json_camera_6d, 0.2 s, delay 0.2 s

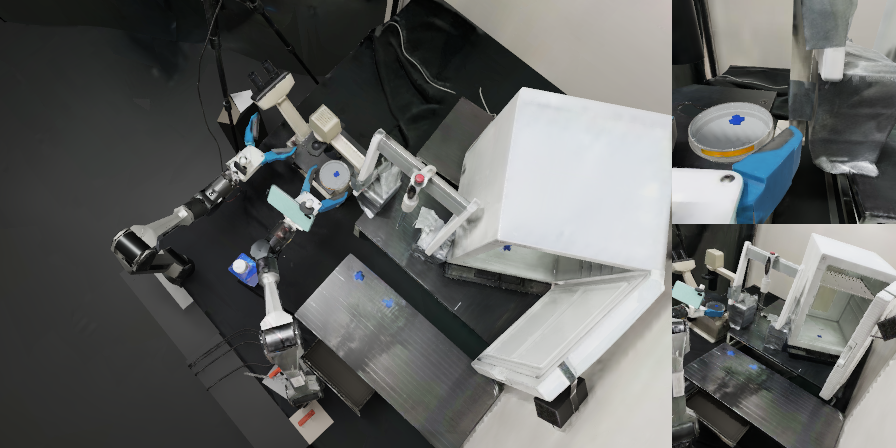R -14 -129 1421, 67 -68 30, 74 66 -16, 109. Camera 1409, 0 -21 -98
{"arm": {"position": [-0.014, -0.129, 1.421], "rotation": [0.088, -0.324, -0.942, 0.737, 0.657, -0.157], "gripper": 0.109}}

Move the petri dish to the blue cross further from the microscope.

{"arm": {"position": [-0.006, -0.144, 1.431], "rotation": [0.094, -0.339, -0.936, 0.743, 0.650, -0.161], "gripper": 0.109}}
